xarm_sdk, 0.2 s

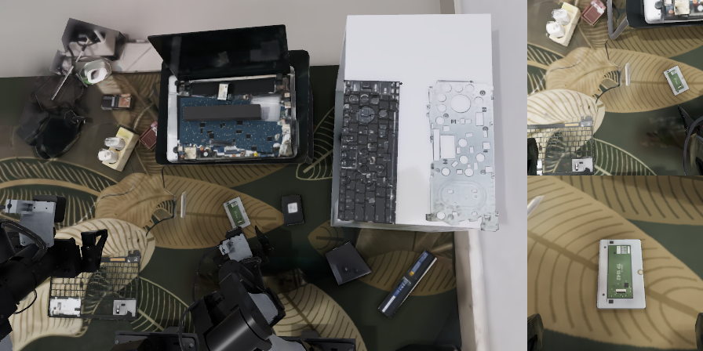R 267 -6 81, 70 31 -65, 41 -91 0, 97. L 279 225 444, 43 -1 -90, -3 -100 -1, 98. Camera 282 -194 1091, 15 12 -98, 0 -99 -12
right.set_servo_cartesian([267.3, -6.1, 81.1, -179.8, -49.8, 23.7])
right.set_gripper_position(841)
left.set_servo_cartesian([278.6, 225.1, 444.3, -179.4, -25.3, -2.1])
left.set_gripper_position(850)

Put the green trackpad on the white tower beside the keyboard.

right.set_servo_cartesian([269.1, -6.4, 79.5, -179.8, -49.8, 23.6])
right.set_gripper_position(843)
left.set_servo_cartesian([278.6, 225.1, 444.4, -179.4, -25.3, -2.1])
